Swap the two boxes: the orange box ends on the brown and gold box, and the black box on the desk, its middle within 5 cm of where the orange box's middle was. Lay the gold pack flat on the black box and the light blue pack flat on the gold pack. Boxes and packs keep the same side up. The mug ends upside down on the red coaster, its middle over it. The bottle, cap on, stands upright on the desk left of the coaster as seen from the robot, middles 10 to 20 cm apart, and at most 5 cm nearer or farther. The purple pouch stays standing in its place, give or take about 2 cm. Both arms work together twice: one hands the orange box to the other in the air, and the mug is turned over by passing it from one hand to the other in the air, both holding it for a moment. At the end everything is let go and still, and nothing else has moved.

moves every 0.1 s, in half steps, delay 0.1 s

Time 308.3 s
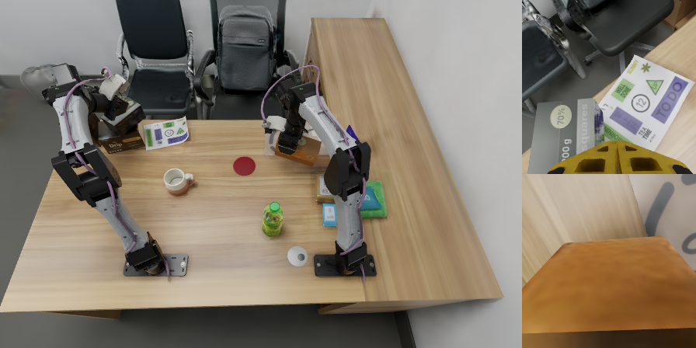C560 R528697397493600504530498595058 L389676424536568564580513441015

L479516472488502497540
L462522460482502495540
L426526448478496495540
L405528440476494491529
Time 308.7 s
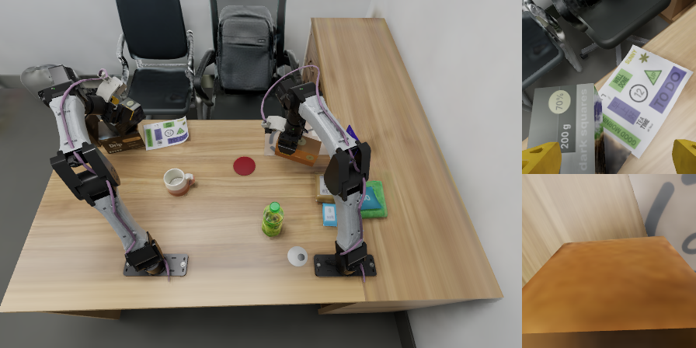C560 R528697397493600504530498595058 L383679421536572560581509442081

L405526446479492492513
L418522454483494492505
L451514470489498494500
L474506481494500496500
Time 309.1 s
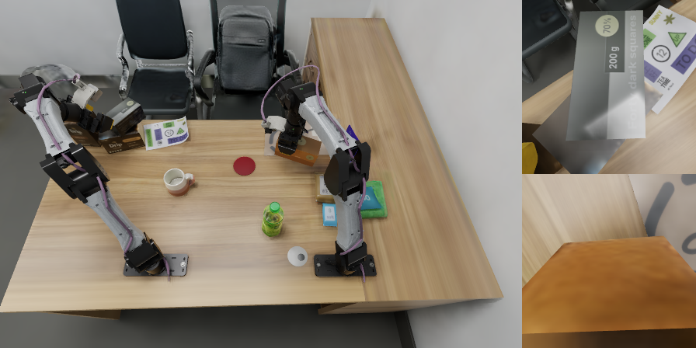C560 R528697397493600504530498595058 L364683415531576558585504448093

L499500487496504495500
L508500490496504495500
L510500493498504496500
L510502493498504495500
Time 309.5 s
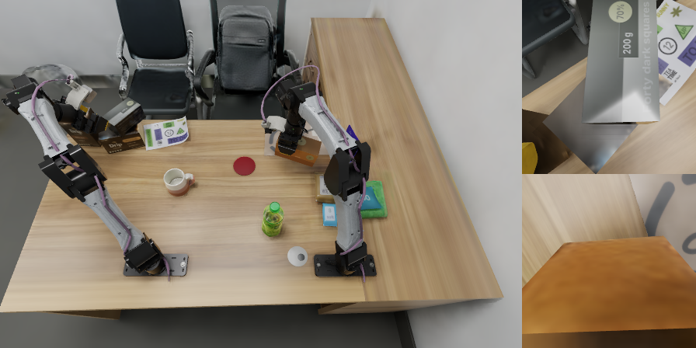C560 R528697397493600504530498595058 L363682415531576557585504448093

L508502494
L508502494
L509502496
L508498499
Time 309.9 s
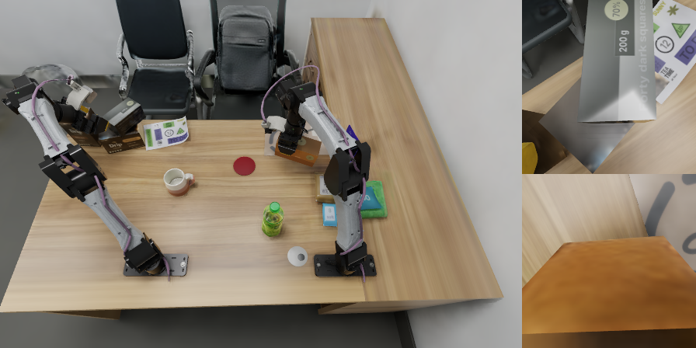C560 R528697397493600504530498595058 L364683414533576556584503447093

L504498500
hold
hold
hold
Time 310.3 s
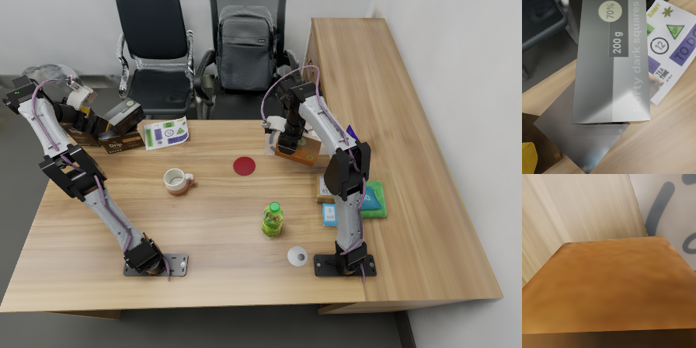C560 R528697397493600504530498595058 L364683414534576556584501446093

hold
L498502505501500502500
L497506508
L499522522502502504500
L500538533
L505550540499504503500
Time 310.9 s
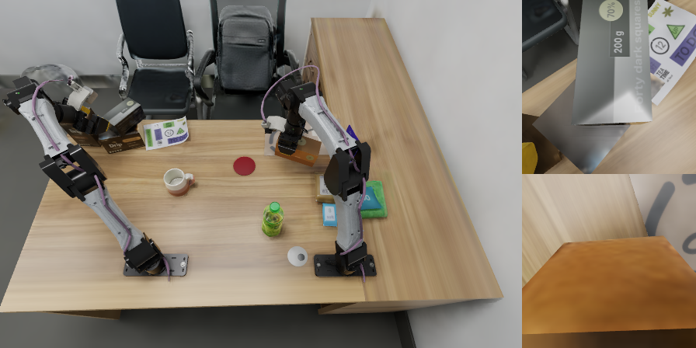C560 R528697397493600504530498595058 L364684415534575556584502446093

L513560543
L516562541
L517556536496500502500
L514550535
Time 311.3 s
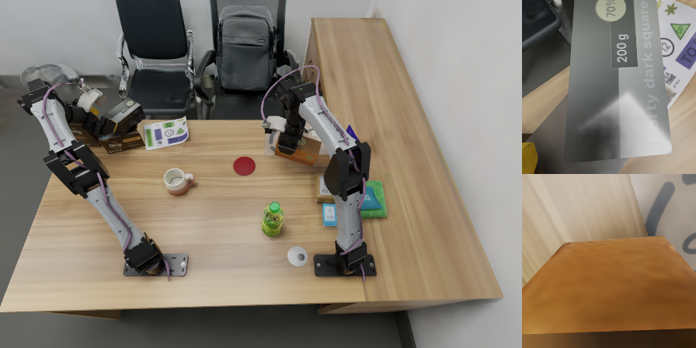C560 R528697397493600504530498595058 L368693420538576553582500442093

L512548536497498503500
L514552531494496501500
L515554528494498501500
L510546517492496501500
